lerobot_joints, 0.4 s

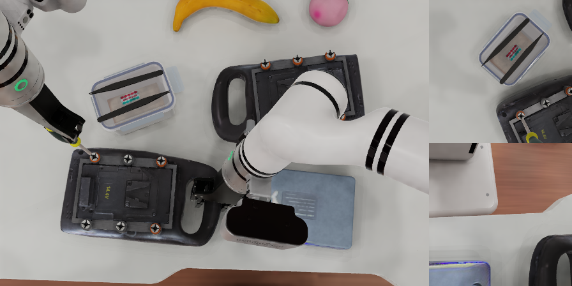R joints 63 117 -137 -56 -105 -60 56, 258 65 43, -13 35 -93, 9 93 34, 34. L joints -56 -70 115 91 96 105 153, 312 235 244, -4 4 -100, -45 -90 -1, 19. Camera 139 9 800, 27 7 -96, 2 -100 -7
{"right_j1.pos": 62.7, "right_j2.pos": 116.8, "right_j3.pos": -137.2, "right_j4.pos": -55.5, "right_j5.pos": -104.7, "right_j6.pos": -60.4, "right_j7.pos": 55.8, "right_grip.pos": 54, "left_j1.pos": -56.4, "left_j2.pos": -70.0, "left_j3.pos": 114.8, "left_j4.pos": 91.2, "left_j5.pos": 96.3, "left_j6.pos": 104.7, "left_j7.pos": 153.5, "left_grip.pos": 30}

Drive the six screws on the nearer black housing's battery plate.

{"right_j1.pos": 62.7, "right_j2.pos": 116.8, "right_j3.pos": -137.2, "right_j4.pos": -55.5, "right_j5.pos": -104.7, "right_j6.pos": -60.4, "right_j7.pos": 55.8, "right_grip.pos": 0, "left_j1.pos": -56.9, "left_j2.pos": -71.6, "left_j3.pos": 115.7, "left_j4.pos": 88.8, "left_j5.pos": 97.2, "left_j6.pos": 104.5, "left_j7.pos": 146.6, "left_grip.pos": 0}
